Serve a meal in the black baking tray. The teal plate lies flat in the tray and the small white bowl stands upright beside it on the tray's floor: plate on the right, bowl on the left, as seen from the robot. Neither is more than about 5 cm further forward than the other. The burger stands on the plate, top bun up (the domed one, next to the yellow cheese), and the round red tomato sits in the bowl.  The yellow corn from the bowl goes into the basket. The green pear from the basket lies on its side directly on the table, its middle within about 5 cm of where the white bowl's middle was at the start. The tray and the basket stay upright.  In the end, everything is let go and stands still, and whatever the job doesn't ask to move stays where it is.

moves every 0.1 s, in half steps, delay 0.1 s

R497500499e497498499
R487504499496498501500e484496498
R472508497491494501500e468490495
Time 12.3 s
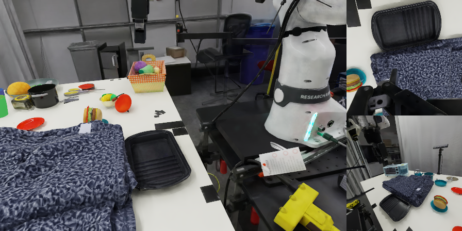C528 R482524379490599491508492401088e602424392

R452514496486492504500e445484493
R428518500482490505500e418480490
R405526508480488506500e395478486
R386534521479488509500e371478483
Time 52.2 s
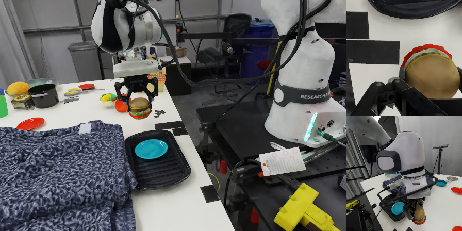C528 R469585427501600499402501482069e528441366

hold
R498504504
R499504506
R499504506
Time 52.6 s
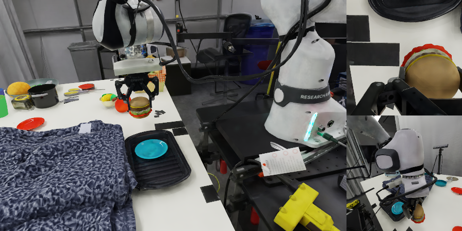C528 R469585427500600499402500482069e529440367

R499504506
R499504506
R499504506
R499504506
R499504506
R496504505
R495502503
R494502502
R494500502
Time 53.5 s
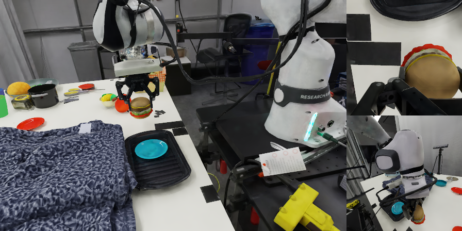C528 R469585427501600499402501482069e529441366

R494500502
R496500501
hold
hold
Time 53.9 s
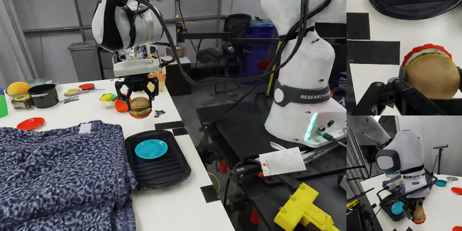C528 R469585427501600500402501482069e529441366

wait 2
R506494477
R513488455
R524486428
R534486407
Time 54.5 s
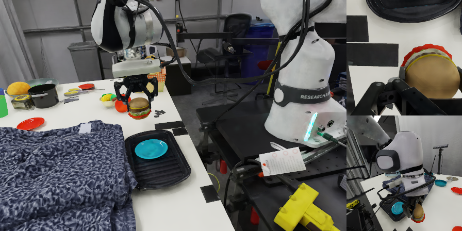C528 R468585424501600501402501482069e530440364

R543486399
R548488396
R551488396
R550490399
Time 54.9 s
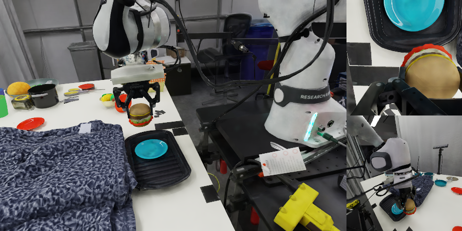C528 R472585410501600502402501482069e537438359

R550498402
R550506402
R545510417
R537526437
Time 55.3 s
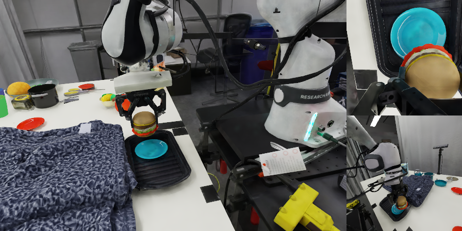C528 R477586396501600502402502481069e542435356

R527540458494502502490
R520546477494502502490
R514550496
R508542509
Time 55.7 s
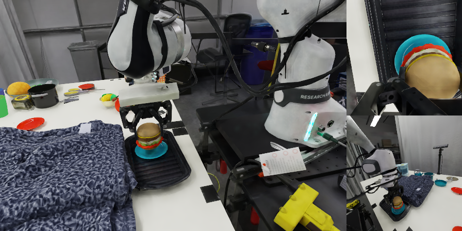C528 R480592389500600500401501483069e541437354

R502534511
R496522508
R493516504
R498512504498498501519
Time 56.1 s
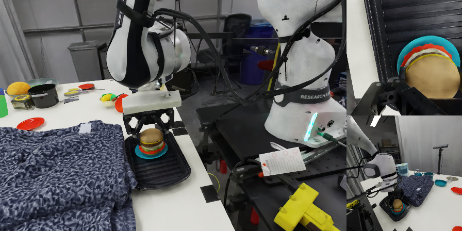C528 R480596390501600500401501483069e538439354

R501510504500498500519
R502510503500498500519
R501508504500498500513
R501506504498498501505
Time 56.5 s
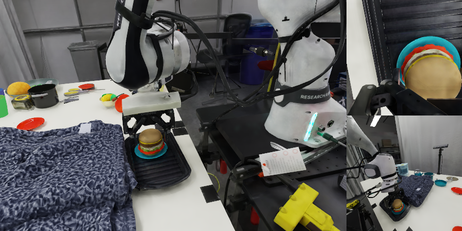C528 R480596390501600501401501483088e537440353

R501504504
R501502504
hold
hold
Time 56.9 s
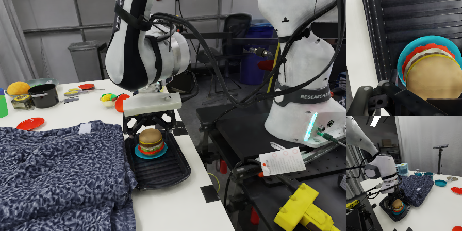C528 R480597391500600500402500483088e537440353

hold
hold
hold
R501468497
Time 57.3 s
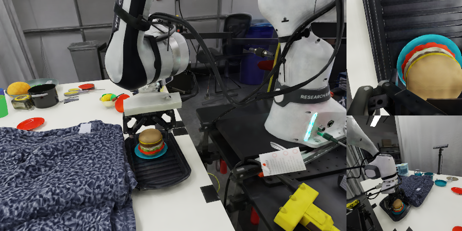C528 R480597391500600500402500482088e537440353

R499438498
R501392497
R512358485
R527362472491504497460
